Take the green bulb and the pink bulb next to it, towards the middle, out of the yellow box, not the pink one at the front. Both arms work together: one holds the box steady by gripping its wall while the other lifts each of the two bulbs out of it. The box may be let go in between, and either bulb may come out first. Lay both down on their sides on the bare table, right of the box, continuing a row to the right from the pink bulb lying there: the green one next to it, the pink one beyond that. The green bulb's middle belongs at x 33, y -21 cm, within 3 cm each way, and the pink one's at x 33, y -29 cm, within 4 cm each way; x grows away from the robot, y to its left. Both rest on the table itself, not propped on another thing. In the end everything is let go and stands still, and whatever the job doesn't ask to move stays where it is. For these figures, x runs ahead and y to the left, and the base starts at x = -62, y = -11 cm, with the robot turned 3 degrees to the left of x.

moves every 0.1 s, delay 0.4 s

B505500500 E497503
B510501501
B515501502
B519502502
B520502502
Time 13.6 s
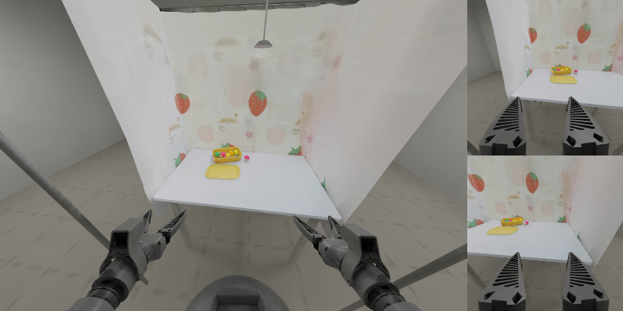C532 R572615326503538592600499497119e550561166 L437609328497535594600501503119e439558164 E500533

B521503502
B521503502
B522504502
B522504503
B522504503
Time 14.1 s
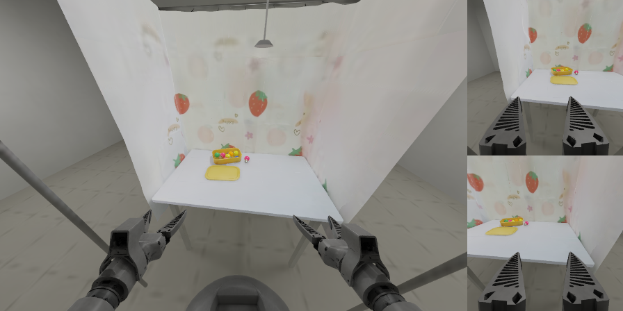C532 R571619328504539592600499496119e547565169 L436613331498535594600501502119e436562168 E500533

B522504503
B522504502
B522504502
B522504503
B522504503
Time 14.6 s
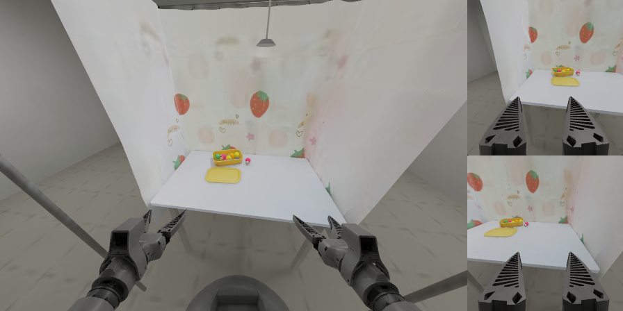C532 R575616327503539592600499497119e552562167 L440610329497535594600501503119e442558165 E500533

B522504503
B521504502
B521504502
B521504502
B522504502
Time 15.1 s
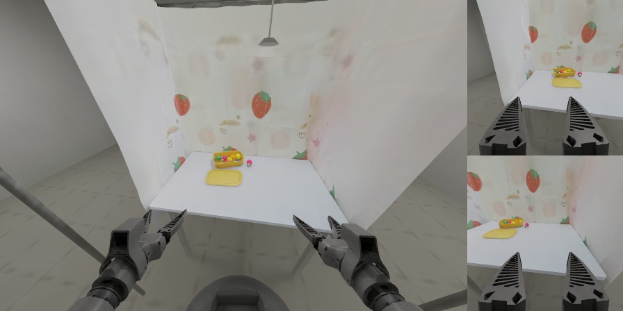C532 R576617323504539592600499497119e552563163 L441611326498535594600501502119e442559162 E500533

B522504503
B522504503
B522504503
B522504502
B522504502
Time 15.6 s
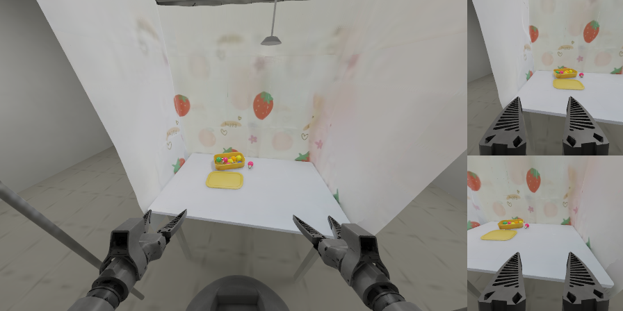C532 R574616326504539592600499496119e549562166 L439609329498535594600501502119e439558165 E500533

B522504502
B522504503
B522504503
B522504503
B522504502
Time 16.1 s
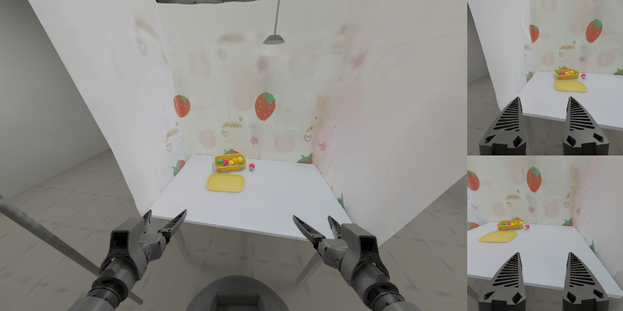C531 R576616325503539592600499497119e553562165 L441610327497535594600501503119e442558164 E500533

B521504502
B521504502
B521504503
B522504503
B522504503
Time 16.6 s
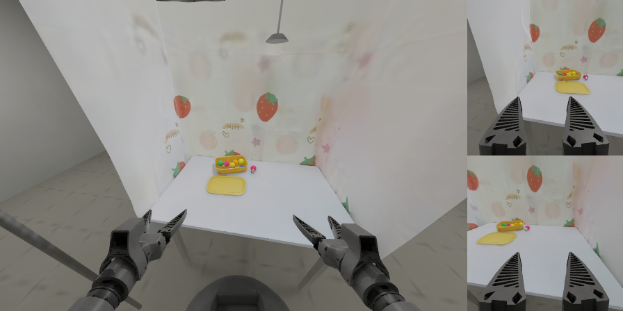C532 R575615323504539592600499496119e550561164 L440609326498535594600501502119e440558162 E500533

B522504502
B522504502
B522504502
B522504503
B522503503
